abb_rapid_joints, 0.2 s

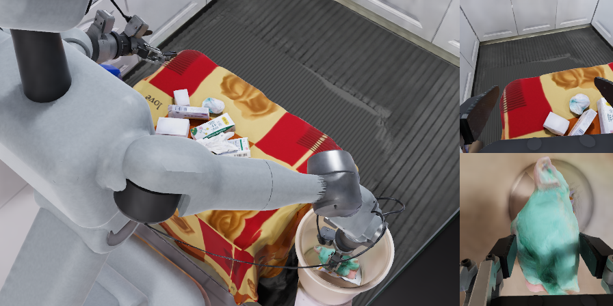R joints -2 54 -119 41 43 12 -25, 374 -459 342, -2 0 -100, 100 6 -2, 64. L joints 87 -45 -22 -137 -53 35 -32, 425 210 769, 81 -13 -57, -15 -99 1, 100. Camera -207 -530 1810, 39 32 -86, 63 -78 0
T_ROB_R: MoveAbsJ [-2.5,54.1,-119.4,41.2,43.0,12.0,-25.1], vmax, fine, tool0;
T_ROB_R: g_MoveTo 64.0;
T_ROB_L: MoveAbsJ [87.0,-44.7,-22.3,-136.7,-52.9,34.5,-32.2], vmax, fine, tool0;
T_ROB_L: g_MoveTo 100.4;

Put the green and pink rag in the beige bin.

T_ROB_R: MoveAbsJ [-5.3,55.5,-118.7,36.8,43.9,13.0,-25.2], vmax, fine, tool0;
T_ROB_R: g_MoveTo 53.0;
